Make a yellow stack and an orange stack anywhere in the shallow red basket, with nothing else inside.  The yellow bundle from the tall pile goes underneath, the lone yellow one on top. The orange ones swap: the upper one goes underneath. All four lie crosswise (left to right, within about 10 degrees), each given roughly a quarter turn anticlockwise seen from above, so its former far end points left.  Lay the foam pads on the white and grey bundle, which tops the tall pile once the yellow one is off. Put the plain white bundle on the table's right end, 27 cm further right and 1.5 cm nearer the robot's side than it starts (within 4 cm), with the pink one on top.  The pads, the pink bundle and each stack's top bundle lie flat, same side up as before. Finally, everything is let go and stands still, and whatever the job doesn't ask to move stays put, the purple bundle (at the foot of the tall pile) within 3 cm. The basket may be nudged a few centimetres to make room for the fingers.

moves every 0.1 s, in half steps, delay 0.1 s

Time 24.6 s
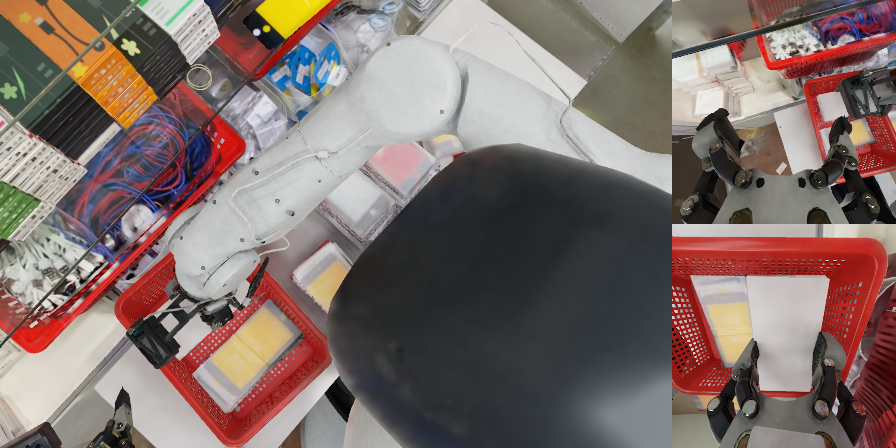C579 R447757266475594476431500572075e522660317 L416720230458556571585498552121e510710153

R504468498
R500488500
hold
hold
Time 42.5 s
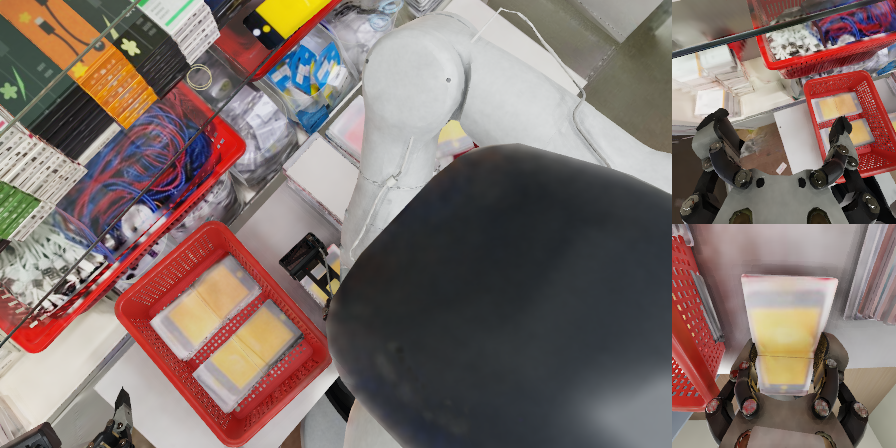C579 R504770274484597516571500570080e524653321 L416720230458556571585498552121e510710153

R489424506
R486420507
R486430507
R488442505e508440497
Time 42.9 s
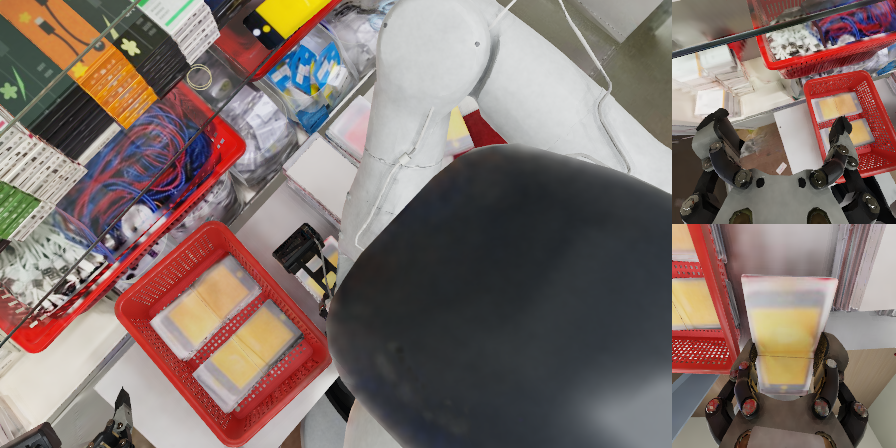C579 R502755275483597517571500570080e526643323 L416720230458556571585498552121e510710153

R495470503e502460491
R495488503
hold
hold
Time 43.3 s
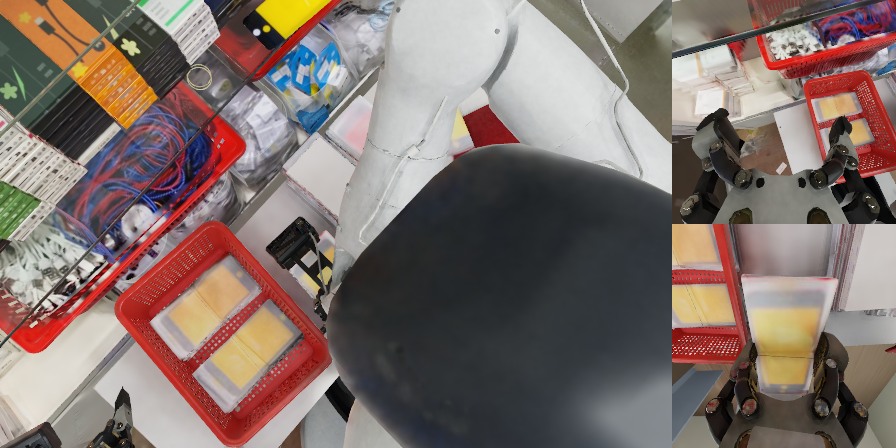C579 R501751275483597517571501570080e527637322 L416720230458556571585498552121e510710153

hold
R484500497500484500490
R464500492500470500490
R449498495502466501490e487472472
R446496495502464501490e483460461
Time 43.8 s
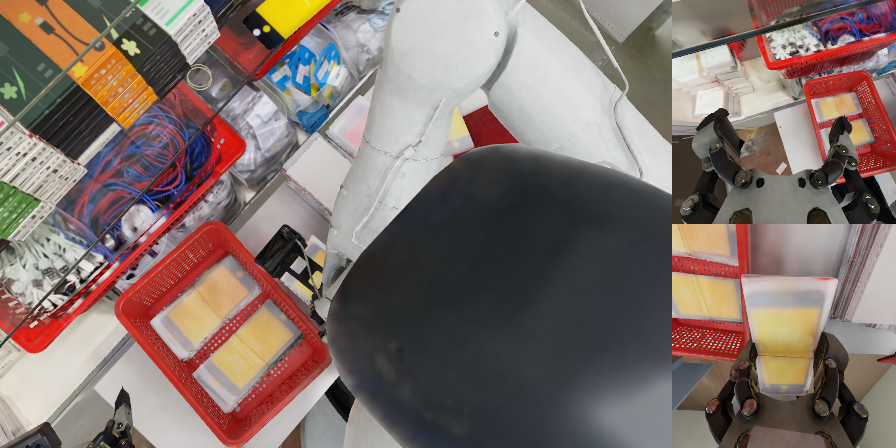C579 R496752273481597512557501582080e526636320 L416720230458556571585498552121e510710153

R445494499503462503490
R445496499503462503490
R446498498502462501490e486470461
R445498496502462501490e486472461
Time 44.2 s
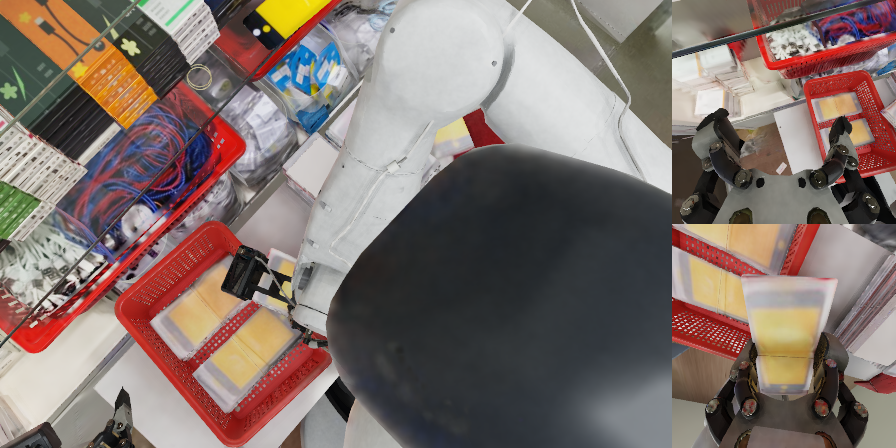C579 R487751272478597507534501594080e523631315 L416720230458556571585498552121e510710153

R444496504503462503490
R445496499502464501490
R445496499502464501490
R443496498503462503490e492506491
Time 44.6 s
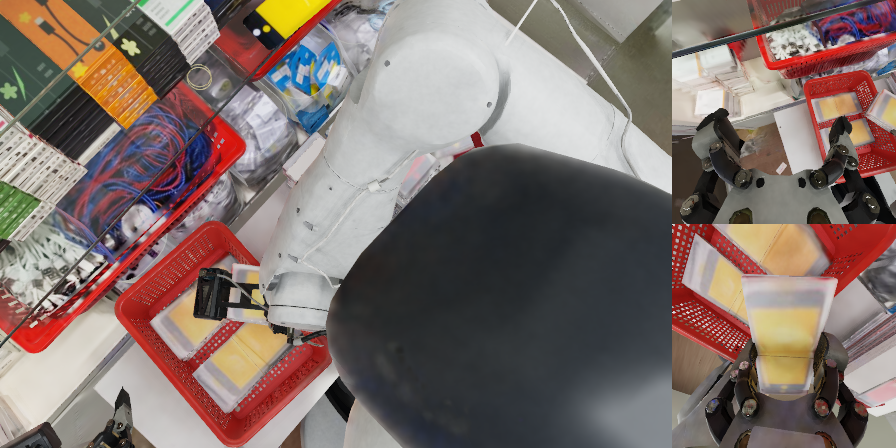C579 R475751270477597499502502600080e520627308 L416720230458556571585498552121e510710153

R445498499503462503490e494514498
R447498491499464502490
R447498493500464500490
R447498496502462501490e490524496
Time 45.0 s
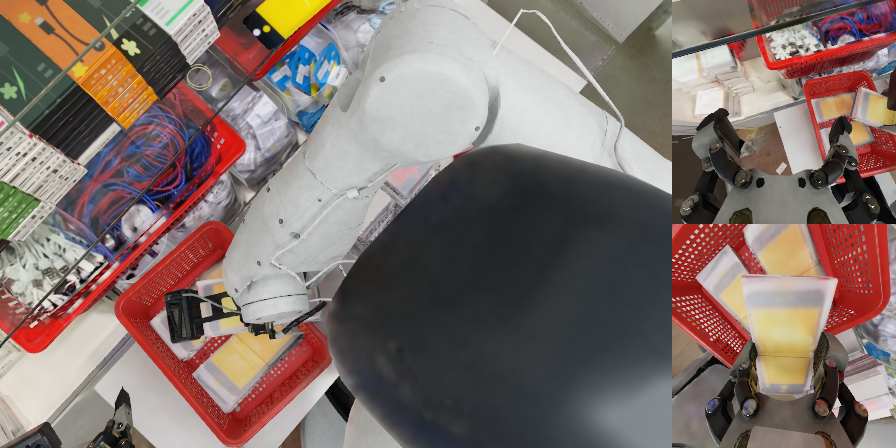C579 R466750268477597493476501597080e519628305 L416720230458556571585498552121e510710153

R445498496502462501490e492532506
R447500491497464500490
R444502491499464502490
R446506495502464501490
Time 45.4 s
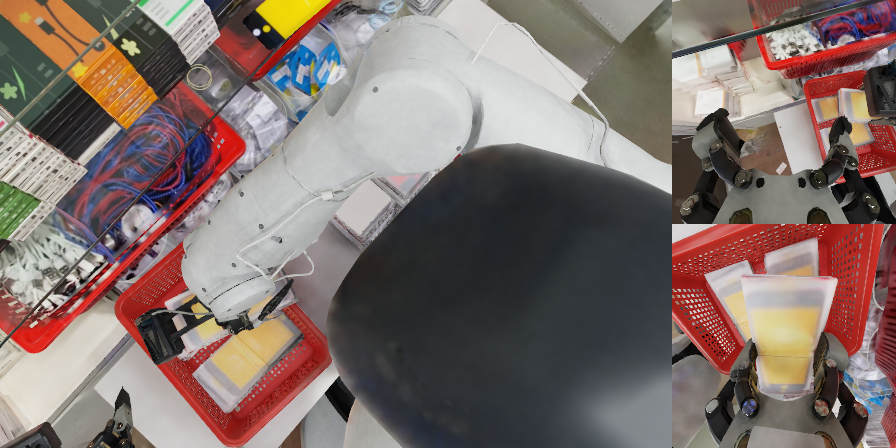C579 R456750267480597487449501586080e516634304 L416720230458556571585498552121e510710153

R447512496502464501490e487556499
R450516496500464503490e489568504
R463542491496478502490
R476564494497488500490
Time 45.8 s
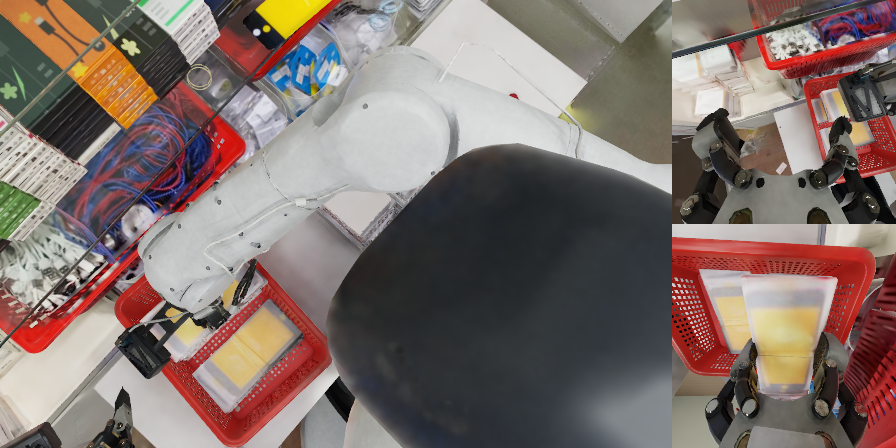C579 R446753266484597483428500569080e514644302 L416720230458556571585498552121e510710153

R491568495
R496560499e503572503
R498546499e506560511
R501534496
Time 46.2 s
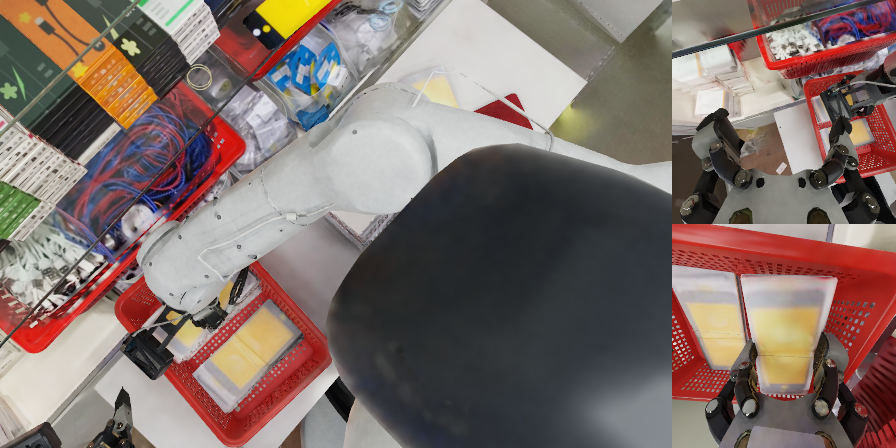C579 R444765266485597482424500565080e513656300 L416720230458556571585498552121e510710153

R500516497500502500518
R497504500500502500518
R497500500500500500515
hold
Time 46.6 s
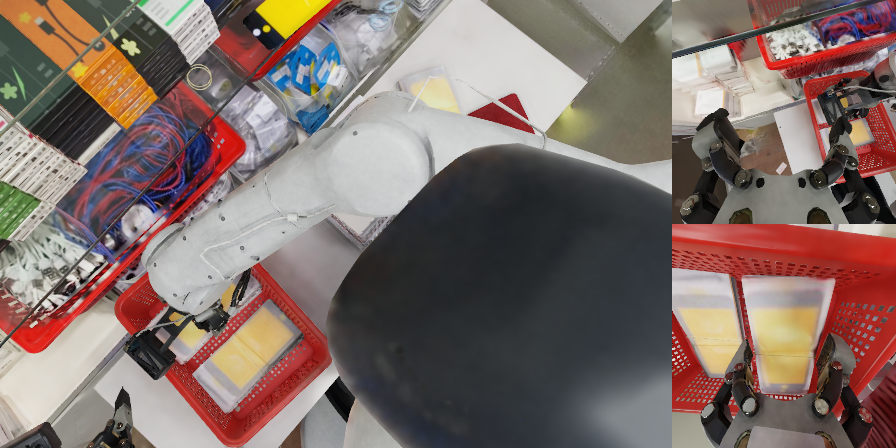C579 R444768265485597482425501566095e513660300 L416720230458556571585498552121e510710153

hold
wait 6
R500480500
R500460500
R502430504
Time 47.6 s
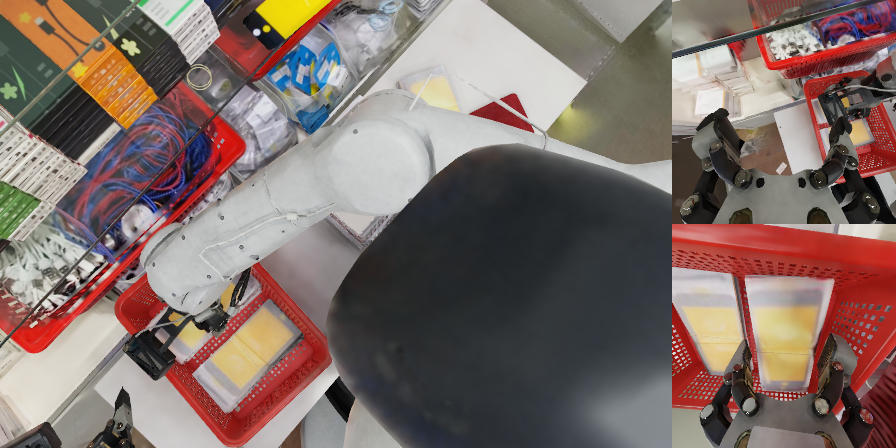C579 R445766265485597482425501566096e513658301 L416720230458556571585498552121e510710153

R506412508e516448546
R522424527500516503500e530450566
R539444537499532504500
R560468547499536502500
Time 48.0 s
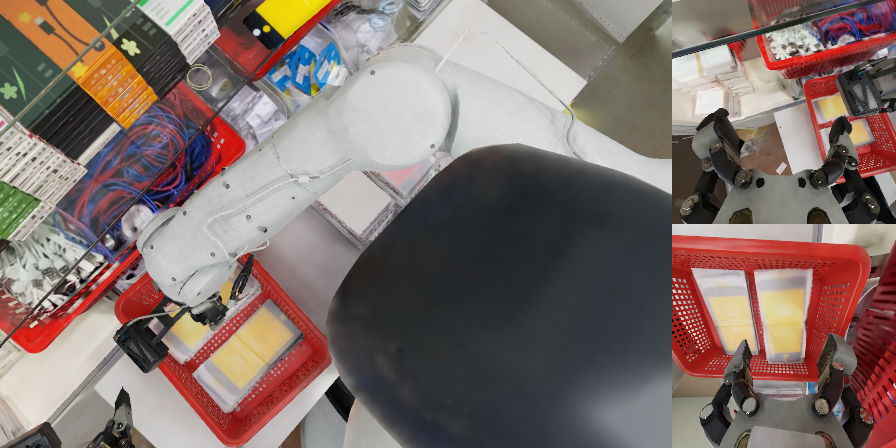C579 R448752269482597484431500573096e517649310 L416720230458556571585498552121e510710153

R563482550499536502500
R564494554500536500500
R564496554500536500500
R566498555499536502500
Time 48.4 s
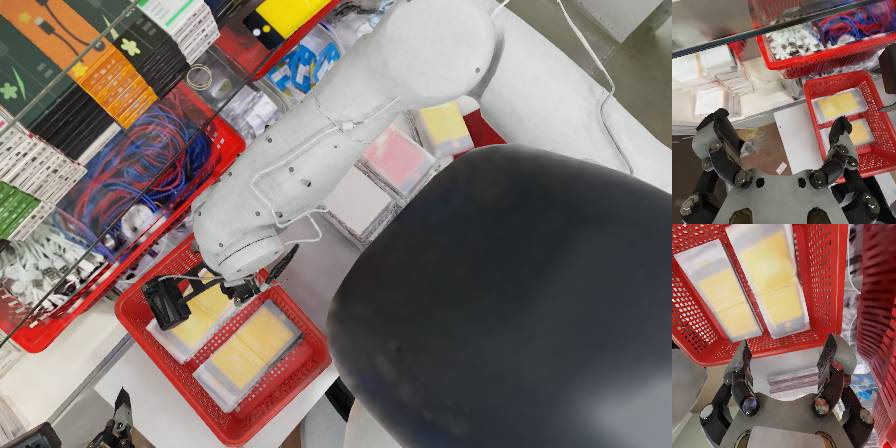C579 R460749280477597490454499589096e526642323 L416720230458556571585498552121e510710153

R567498554499536502500
R567500554499536502500
R566498553499536502500
R564500554500536500500
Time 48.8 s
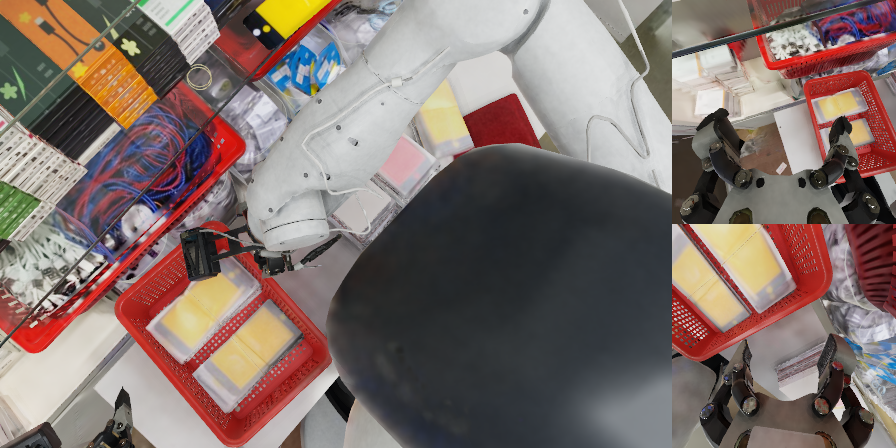C579 R474749293474596497483498599096e540641335 L416720230458556571585498552121e510710153

R564498554499536502500
R566498553499536502500e572512542
R566500553499538502500
R566500550499538502500
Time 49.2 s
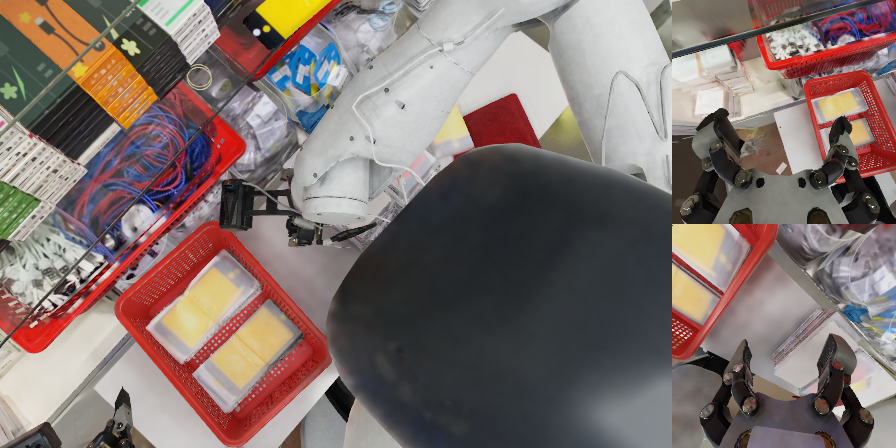C579 R487749305473596505510498599096e554642343 L416720230458556571585498552121e510710153

R567500551499538502500
R566500553499538502500
R566502553499538502500
R566502550499536502500e573500511
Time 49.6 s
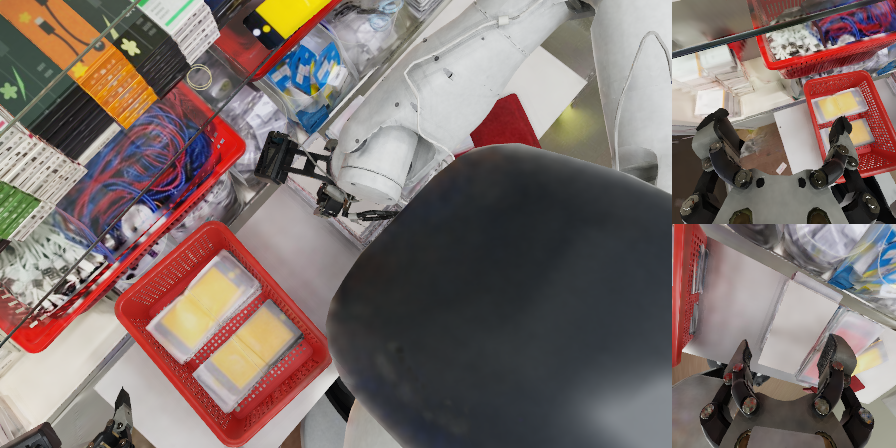C579 R498749315473596511534498594096e568645347 L416720230458556571585498552121e510710153

R566500550499536502500e570496505
R565496557502538501500
R565498557500538500500
R564500551499538502500
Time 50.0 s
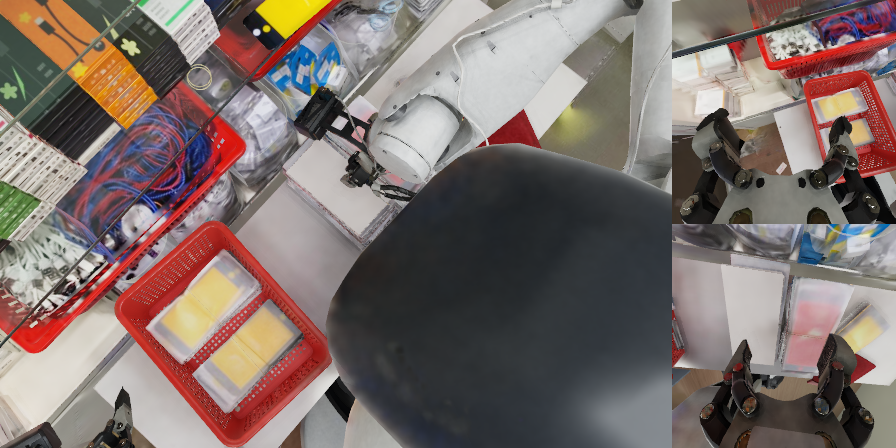C579 R513749328478596519561499579096e585646348 L416720230458556571585498552121e510710153

R563498553500538503500
R566500553499538502500e570498487
R564500554499538502500e561488485
R562500557502538501500
